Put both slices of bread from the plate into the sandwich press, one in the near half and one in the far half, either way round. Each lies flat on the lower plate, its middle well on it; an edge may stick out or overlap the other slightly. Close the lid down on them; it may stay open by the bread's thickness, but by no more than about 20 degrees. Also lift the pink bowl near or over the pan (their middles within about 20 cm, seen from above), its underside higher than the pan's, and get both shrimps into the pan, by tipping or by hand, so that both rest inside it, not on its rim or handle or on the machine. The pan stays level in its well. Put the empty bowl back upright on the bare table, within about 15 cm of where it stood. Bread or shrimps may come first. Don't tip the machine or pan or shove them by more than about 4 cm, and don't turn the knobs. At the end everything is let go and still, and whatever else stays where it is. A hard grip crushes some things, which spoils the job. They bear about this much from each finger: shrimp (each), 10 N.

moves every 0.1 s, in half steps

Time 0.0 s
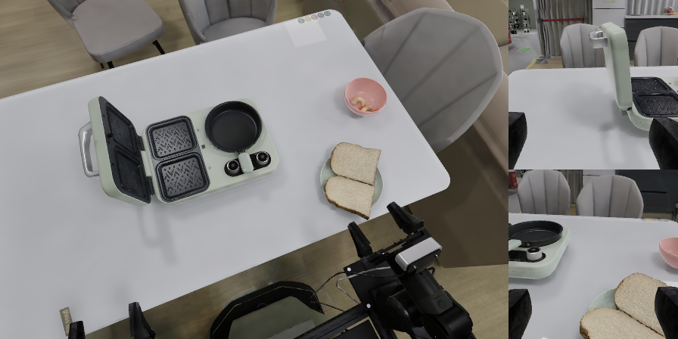C568 R565650284459513590591497541083 L433646238470506595595505530083

R507500511485508506460
R516502522471518511460
R523496538457528521468
R526474547453536530486
R527462562455542537495
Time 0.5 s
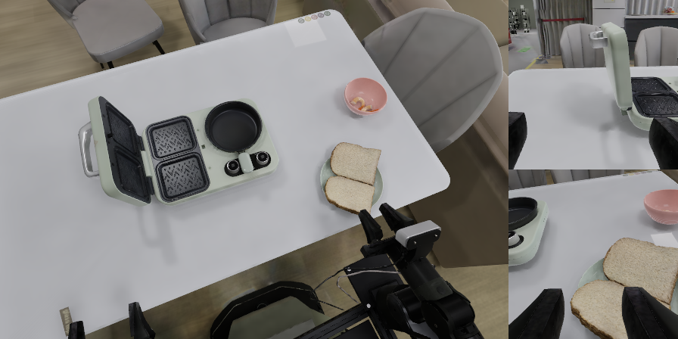C568 R569655289472536589596514525036 L433646238470506595595505530083

R528466571454546541500
R528472579455548544500
R528474586455548544500
R527480592459550545500
R528484596459550545500
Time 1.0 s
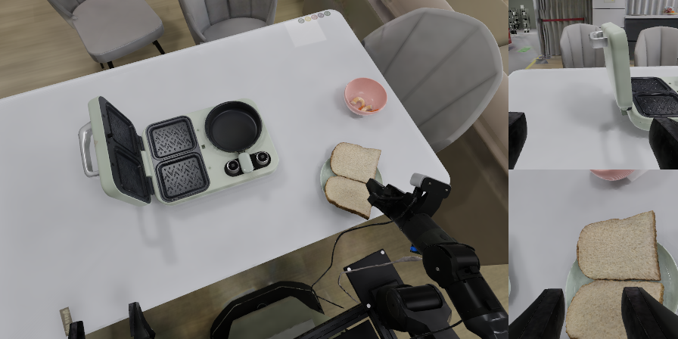C568 R576655304488562578589542481036 L433646238470506595595505530083

R529488601460550548500
R528490603462550548500
R527492605464548549500
R525494606463548551500
R524490608465548551500
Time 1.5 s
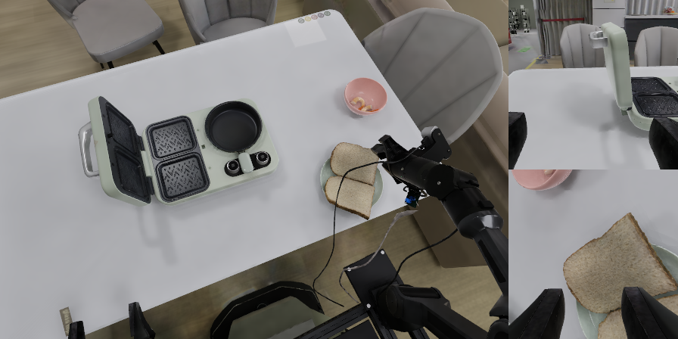C568 R582660323491580560561552440036 L433646238470506595595505530083

R522488607467548554500
R520486606468546557500
R519482604469544559500
R517474603473542560500
R516468601475540561500
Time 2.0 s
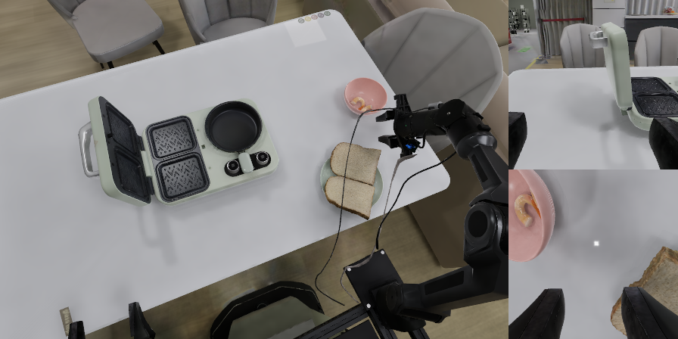C568 R590669350477588541511544411036 L433646238470506595595505530083

R512460589479534556500
R507454577482530553500
R499440557491522544500
R494428542496516535500
R486420521502506524500
